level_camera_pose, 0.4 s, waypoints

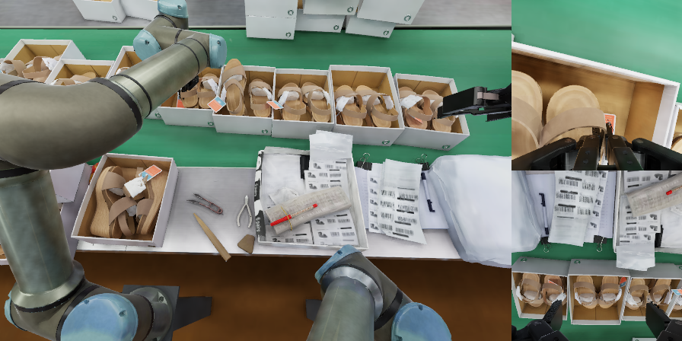R 380 351 295, 1 89 46, -100 -1 5, 87. L -287 663 664, -21 98 -3, -97 -21 -12, 6. Camera 757, -1 89 46, 100 1 0
R595588324501589546400499505087 L428666416479598497403479488006

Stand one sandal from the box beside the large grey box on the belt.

L425641417480598497403480487000
